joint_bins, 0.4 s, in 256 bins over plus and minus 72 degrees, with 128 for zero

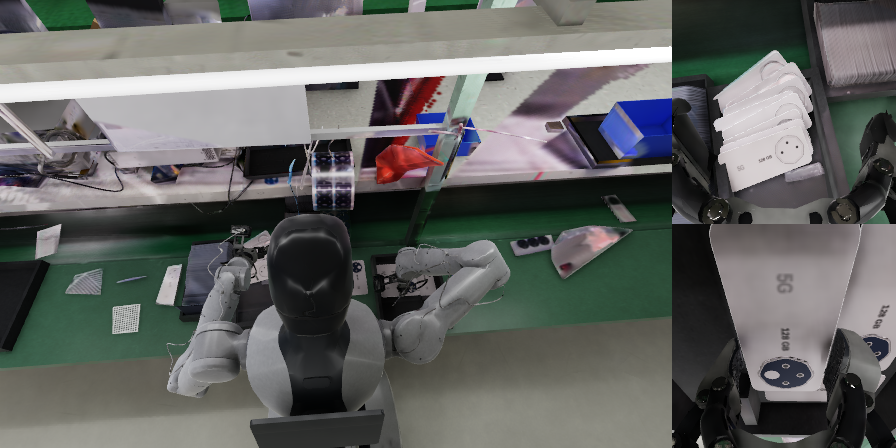R joints 25 -36 -66 -106 -39 -22 33, 307 -335 39, 0 0 -100, 100 -2 0, 71. L joints 89 -59 -82 -127 63 17 -56, 458 246 230, 81 -11 -57, -13 -99 0, 120. Camera -179 -50 1368, 53 -2 -85, -7 -100 -2

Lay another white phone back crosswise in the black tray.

120 125 131 132 127 131 127 128 128 128 128 128 128 128 128 255
